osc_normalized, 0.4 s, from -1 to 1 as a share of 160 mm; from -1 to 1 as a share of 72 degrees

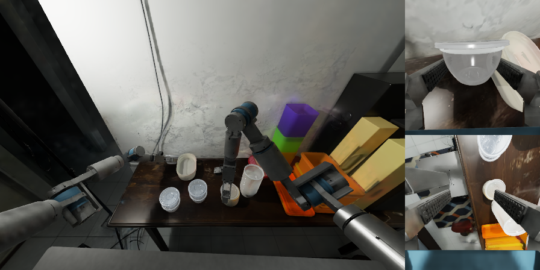R 382 -76 251, 1 0 -100, 99 -17 1, 89. L 757 269 34, 56 -45 -69, -33 -89 31, 83. Base. Camera 49 -2 813, 80 5 -60, 4 -100 -2

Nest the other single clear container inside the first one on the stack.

[0.000, 0.000, 0.000, 0.000, 0.000, 0.000, -0.95, -0.077, 0.059, 0.088, -0.004, -0.020, -0.002, -0.69, 0.000, 0.000, -0.001]
